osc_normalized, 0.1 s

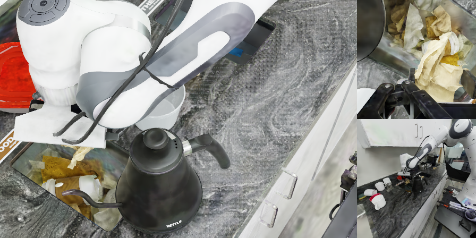R 618 225 53, 2 -2 -100, 86 50 1, 67. Camera 156 576 928, 32 -46 -83, -82 -57 0

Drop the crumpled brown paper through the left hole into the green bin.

[-0.001, -0.002, 0.004, -0.002, -0.006, -0.006, 0.40]
